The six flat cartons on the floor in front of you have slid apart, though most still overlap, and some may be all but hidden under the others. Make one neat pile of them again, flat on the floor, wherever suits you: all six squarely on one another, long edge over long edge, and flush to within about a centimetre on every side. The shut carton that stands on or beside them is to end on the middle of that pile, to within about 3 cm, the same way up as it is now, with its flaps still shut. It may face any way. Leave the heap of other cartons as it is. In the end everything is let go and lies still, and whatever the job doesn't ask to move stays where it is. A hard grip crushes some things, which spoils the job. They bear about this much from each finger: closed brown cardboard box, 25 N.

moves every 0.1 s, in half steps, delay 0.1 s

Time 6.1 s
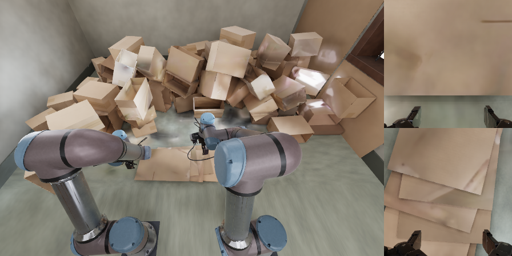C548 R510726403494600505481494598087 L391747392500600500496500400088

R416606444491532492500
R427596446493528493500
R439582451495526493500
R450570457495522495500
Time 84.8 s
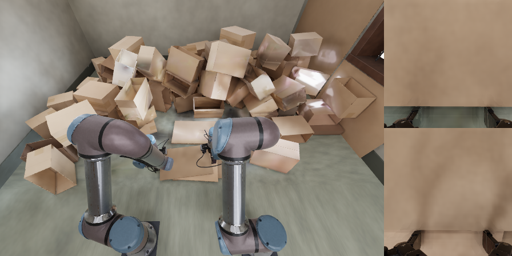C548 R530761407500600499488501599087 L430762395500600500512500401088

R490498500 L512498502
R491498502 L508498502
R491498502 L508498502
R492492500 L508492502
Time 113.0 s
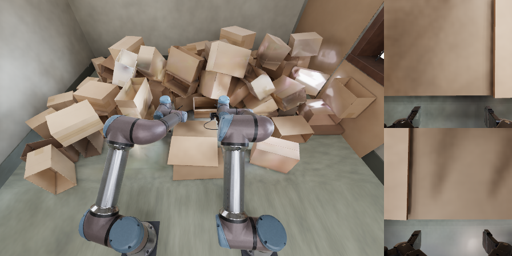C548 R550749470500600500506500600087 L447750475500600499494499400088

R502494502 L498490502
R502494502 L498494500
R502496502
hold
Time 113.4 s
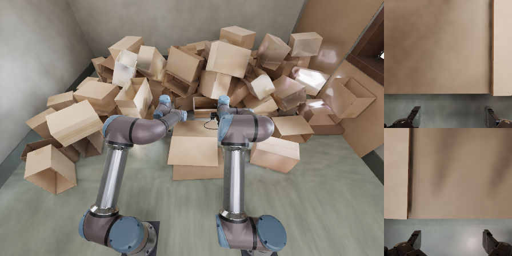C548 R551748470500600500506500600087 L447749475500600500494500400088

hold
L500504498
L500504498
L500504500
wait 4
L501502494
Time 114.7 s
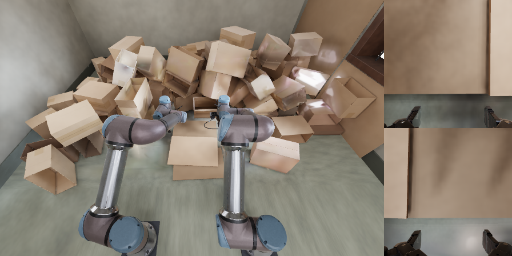C548 R551748470500600500506500600087 L447750472500600499494499400088

L504500350506500501500
L499500324506500499500
L495500307506502499500
L488498301506502499500
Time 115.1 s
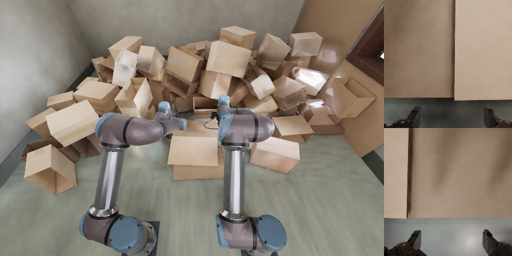C548 R551748470500600500506500600087 L447750456500600501494501400088

L484498309
L483498331
L486498371
L489496414
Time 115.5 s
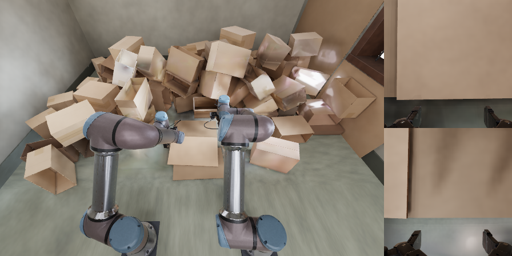C548 R551748470500600500506500600087 L445751431500600503493503400088

L494496450
L497496473
L500496488
L501496494
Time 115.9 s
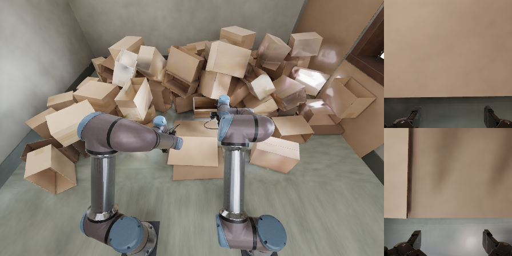C548 R551748470500600500506500600087 L445751425500600503493503400088

L500496498
hold
hold
R500500492
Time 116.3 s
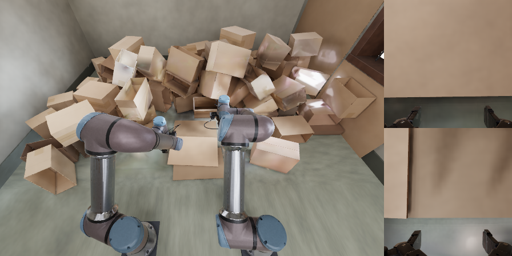C548 R551748470500600500506500600087 L445750425500600503493503400088

R497502467
R494504429
R490502388504500501500
R487502346
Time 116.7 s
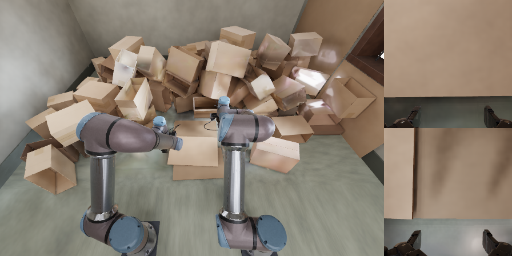C548 R551749466500600500506500600087 L445750425500600503493504400088

R482504310506502499500
R480504288506502499500
R481504284506502499500
R484502301506502499500
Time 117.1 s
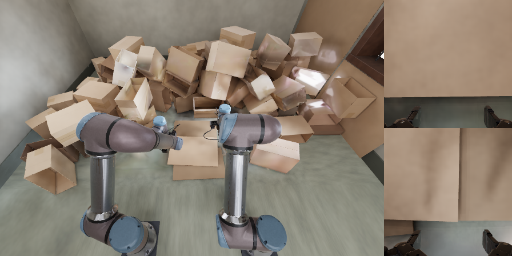C548 R549750445500600502506498600087 L445750425500600504493504400088

R488500340
R491498392
R495498436
R498496469
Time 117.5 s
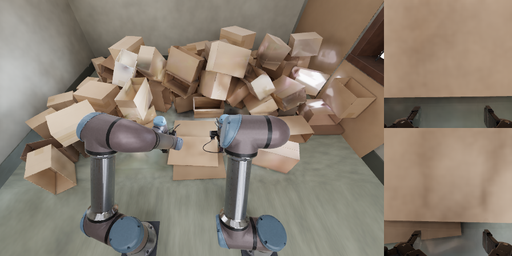C548 R547750424500600503507497600087 L445750425500600503493503400088

R499496485
R501496496
R500496500
hold
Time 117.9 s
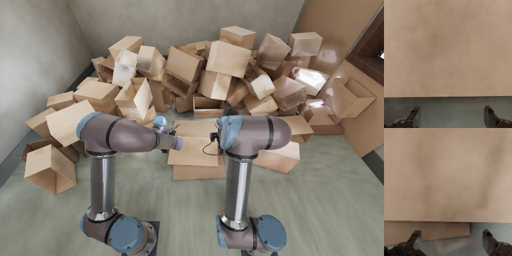C548 R547750422500600504507496600087 L445750425500600503493503400088

hold
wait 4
R500508498 L500508502502500500500
R501516496502500500500 L499516504504500499500
R501518496504500499500 L499518506
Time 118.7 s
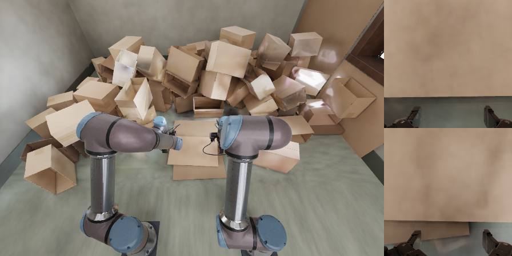C548 R547750422500600504507496600087 L445750425500600504493504400088

R502524492 L499522506506500499500
R502526490504500499500 L498522508
R502526490 L498524508
R502526490 L499522506504500501500
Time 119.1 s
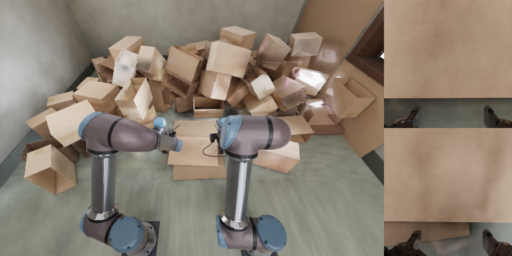C548 R547752422501600507507493600087 L445753426501600506493506400088

R502522492502500500500 L497518504
R501520494 L497518504
R501520494 L499516504
R501518494502500500500 L500516502502500500500
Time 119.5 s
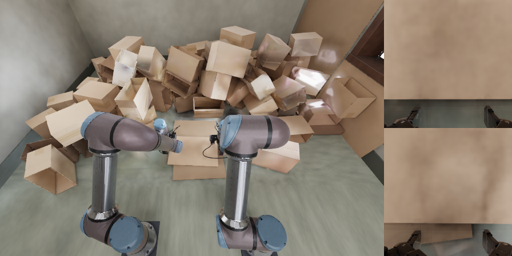C548 R547754421501600508507492599087 L444755426501600507493507400088

R499518494 L500516502
R499518494 L500514502
R499518494 L500514502
R499516494 L500514502
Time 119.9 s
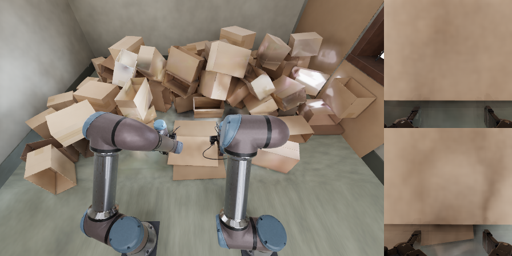C548 R547756421501600509507491599087 L444757427500600508493508401088

R499514496 L500512502
R499514496 L500510502
R499514496 L502508502
R499514496 L502508502
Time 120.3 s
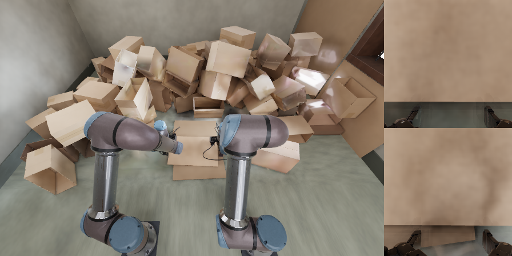C548 R547757421501600509507491599087 L444758427500600508493508401088

R499512496 L502508502
R499512496 L502508502
R499512496 L502508502
R499514496 L502508502
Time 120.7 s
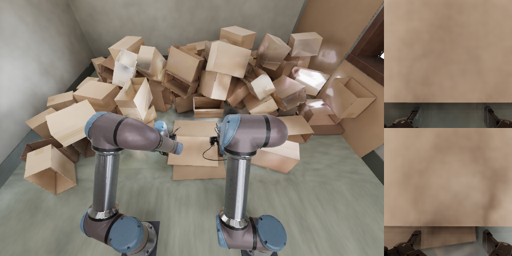C548 R547758421501600509507491599087 L444759427500600508493508401088

R499514496 L502508502
R499514496 L502508502502500500500
R499512496 L502508502
R499510496 L502506502
